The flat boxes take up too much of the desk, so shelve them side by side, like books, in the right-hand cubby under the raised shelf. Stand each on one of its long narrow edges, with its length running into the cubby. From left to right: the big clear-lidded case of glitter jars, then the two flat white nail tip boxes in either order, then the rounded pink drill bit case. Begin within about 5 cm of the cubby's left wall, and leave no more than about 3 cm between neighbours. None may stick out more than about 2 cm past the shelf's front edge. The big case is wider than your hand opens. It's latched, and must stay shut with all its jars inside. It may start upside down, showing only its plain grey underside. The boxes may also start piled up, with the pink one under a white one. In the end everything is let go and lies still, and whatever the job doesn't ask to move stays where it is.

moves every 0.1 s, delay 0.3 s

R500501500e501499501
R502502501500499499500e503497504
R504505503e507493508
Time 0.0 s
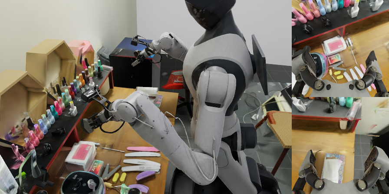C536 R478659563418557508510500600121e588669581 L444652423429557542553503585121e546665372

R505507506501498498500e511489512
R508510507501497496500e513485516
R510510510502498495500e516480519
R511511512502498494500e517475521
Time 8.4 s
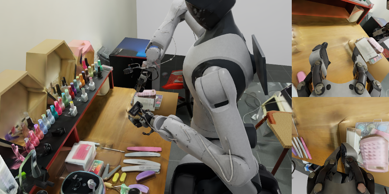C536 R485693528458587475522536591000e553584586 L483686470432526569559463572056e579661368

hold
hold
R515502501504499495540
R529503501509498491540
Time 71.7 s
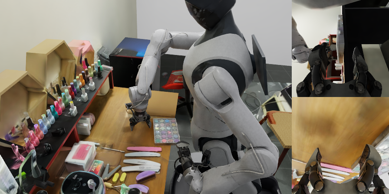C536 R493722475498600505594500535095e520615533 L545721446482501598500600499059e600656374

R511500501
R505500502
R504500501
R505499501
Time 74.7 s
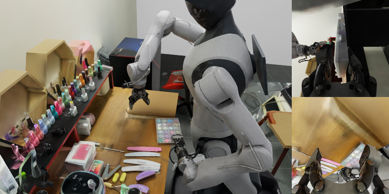C536 R490700498497600505586500551095e526596554 L542721461485500599499600500025e602662384

L500500499500500500476
R500497514500497500500 L498485499
R499495527500495500500 L497471499
R498493534500495499500 L496463498501499500490
R499496521e508488511 L498477499
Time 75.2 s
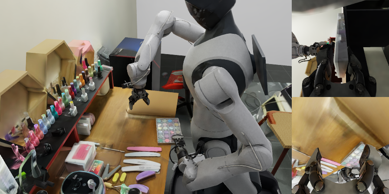C536 R490699499496600505585500553095e527596556 L541719461484500599500600500025e603661384

R499495522499498500500e510485510 L493482495504498497490
R499493532501495501500 L486480492507495493490
R499493535500495500500 L486480491507495493490
R500493533499495500500 L487485492507495493490
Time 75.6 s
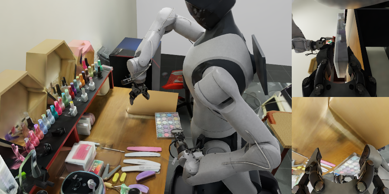C536 R490698509497600504581500559095e531594564 L539708461482497598503600503025e606657382

R500492534499495500500e517486517 L485489491508495492490
R500494532499496500500e516481511 L486491491507495493490
R498491537501496501500 L486492491507495493490
R499492537500495500500 L485492490508494491490
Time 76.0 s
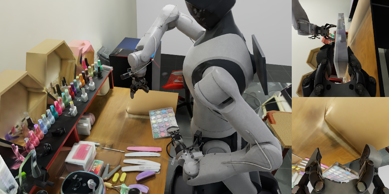C536 R490695523497600503575500566095e537591572 L532701458473489596514598515025e606656380

R500493533500496499500e516488511 L486493491507495492490
R500496520e508485498 L483491489509494491490
R498498508 L479488487511492489490
R499499501 L478487487511492489490
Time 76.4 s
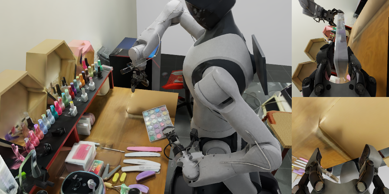C536 R490692537497600503570500572095e542587577 L526698454464483592524593527025e605656380

Re499486487 L478486487511492489490e501498498
Re499482483 L478486487512491489490e502497498
R499498504 L480487488512492488490
R499499502 L481487489512492488490
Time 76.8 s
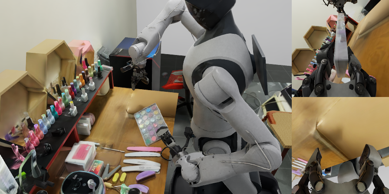C536 R490692538496600503570501571095e543583575 L516693449449476583535582545025e606656380

Re499488486 L480486488512492489490
Re498484481 L479486487512492489490
R499499503 L478486486511491489490
R499499502 L478487488511491488490
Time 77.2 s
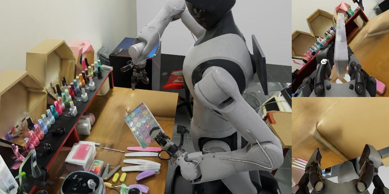C536 R490692538497600503570500572095e543579571 L508688444435473571543565563025e607655381

Re500490486 L478488490511491488490
Re499488482 L477490494511491489490
R499499503 L475492497511491489490
L474496502510491488490
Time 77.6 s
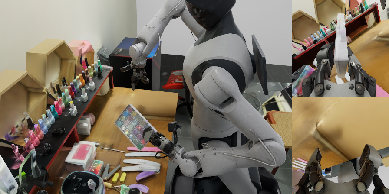C536 R490692538496600503570500571095e542575566 L498684439421477557544545578025e610655384

L473498506510491488490
Re500492487 L472502512509490488490
Re500491484 L470505517508490489490
R499499503 L481501513505494494490e491514513
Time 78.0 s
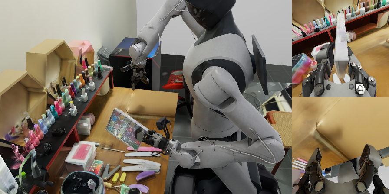C536 R490692538496600504570499572095e542572562 L487684439411487543539525589025e611658390

L482503514504495495490e489514512
L479510517504494492490
Re500496492 L479509519505494492490
Re500495490 L487504512503496496490
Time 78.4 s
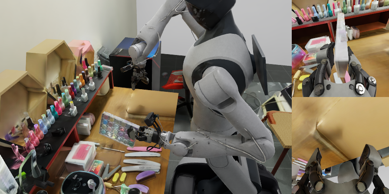C536 R490692538496600504570499572095e542571558 L477688444405498532531513594025e608664398

L489503510502497497490
L488506509501497496490
L489504510502497497490
L491503507502497497490
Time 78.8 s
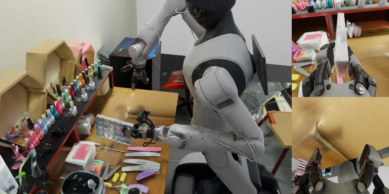C536 R490692539496600504570500572095e541570556 L471691449403506525526506596025e604669405

L492503506501498498490
Re500497493 L493501505500498499490
Re500497492 L495501504501499499490
L496501504501499499490
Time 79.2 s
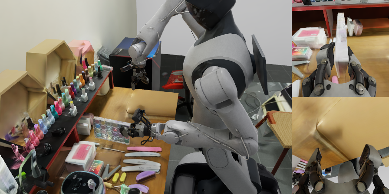C536 R490692539496600504570500572095e541570556 L467694453403510522522503597025e602671410

L495502504501499498490
L495501504501499499490
L496499503500499500490
L498499501
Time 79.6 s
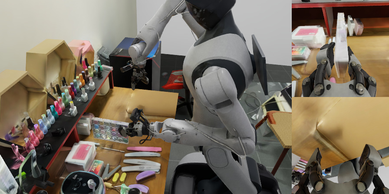C536 R490692539496600504570500572095e541569554 L466695454403513521521501598025e600672412

hold
hold
hold
L484499502
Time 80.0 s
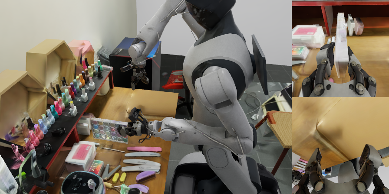C536 R490692539496600504570500572095e541569554 L465695455403514520520501598025e597674414

L470499504
L465497504
L465497504501499500490
L464498504
L466497504e466510502
L465498504e465509500
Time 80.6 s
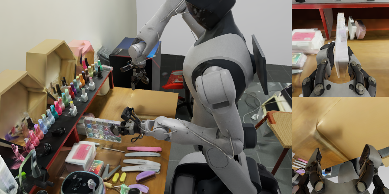C536 R490692539496600504570500572095e541569554 L453695457403514519520501598025e588678416

L464498505499500500490
L465498504
L465497503
L464498504
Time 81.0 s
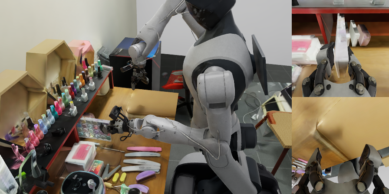C536 R490692539496600504570500572095e541569554 L439695459403515519519500598025e575682418

L465498504
L465498504500500499490
L464498504
L468497503
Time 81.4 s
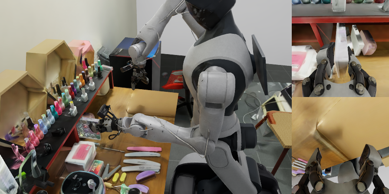C536 R490692539496600504570500572095e541569554 L425695461403515519519501598025e561683422

L470498502
L470499501
L474498500
L480498500
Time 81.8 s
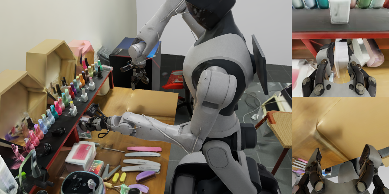C536 R490692539496600504570500572095e541569554 L412695463403516519519501598025e549681424

L490502500
L496503499
L499505499
L499504499
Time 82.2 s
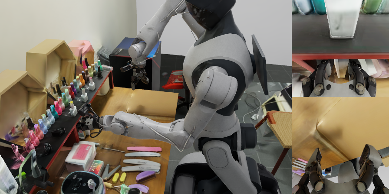C536 R490692539496600504570500572095e541569554 L404695464403515519519501598025e541679426

L500502499500500500514
L500500498500500500511
L500500499501499500509
L500502499
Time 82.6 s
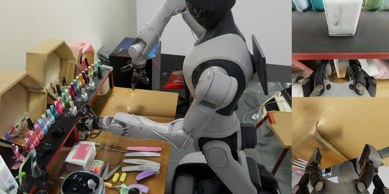C536 R490692539496600504570500572095e541569554 L404697464403516519519501598026e541679426

L500502499e498500495
L500503498e498500494
L514503497
L528503495
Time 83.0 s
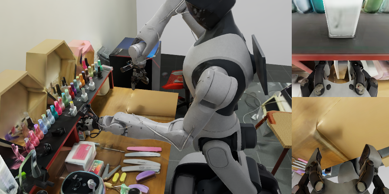C536 R490692539496600504570500572095e541569554 L404696464403515518518500598035e542679426

L536505493
L537504492
L537500492
L537497493
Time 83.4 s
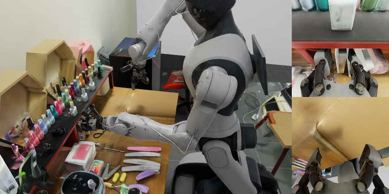C536 R490692539496600504570500572095e541569554 L412695463403515518519500598035e549681423

L535496494
L536500495
L537504496
L534506497
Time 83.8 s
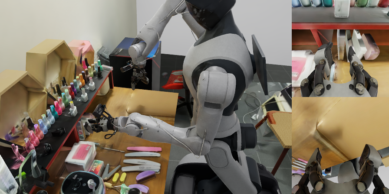C536 R490692539496600504570500572095e541569554 L426693460403515518518500598035e562683419

L522505498
L518505498
L518504498
L518505498
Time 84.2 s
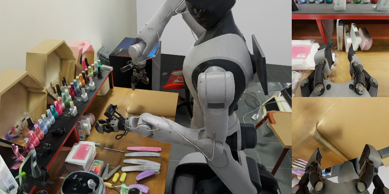C536 R490692539496600504570500572095e541569554 L438694459403515518518500598035e574682417

L515505498e511497491
L512504499e509498492
L510504500
L508503499
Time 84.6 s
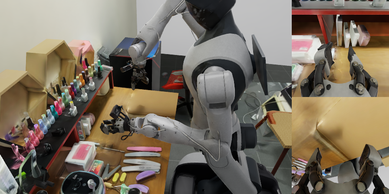C536 R490692539496600504570500572095e541569554 L445694458403515518518500598035e579681415

L508504499
L507503499
L507503499
L506503499
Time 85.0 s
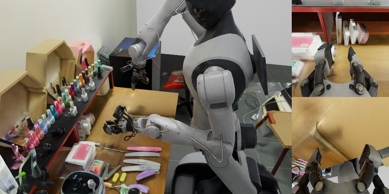C536 R490692539496600504570500572095e541569554 L448695458403515518518500598035e582680413

L504503499
L502502499
L502502499
L502502500
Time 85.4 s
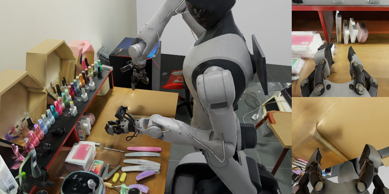C536 R490692539496600504570500572095e541569554 L449695458403515518518500598035e583680413

L501502500
L501502499
L501502499
L501502499
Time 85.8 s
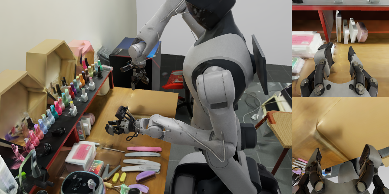C536 R490692539496600504570500572095e541569554 L450695458403515518518500598035e583680413

L501502499
L501503499
L501502499
hold
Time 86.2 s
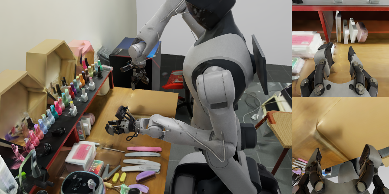C536 R490692539496600504570500572095e541569554 L450695458403515518518500598035e583680413

hold
hold
hold
hold
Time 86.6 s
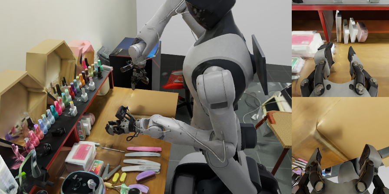C536 R490692539496600504570500572095e541569554 L450695458403515518518500598035e584680413

hold
hold
hold
hold
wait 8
done
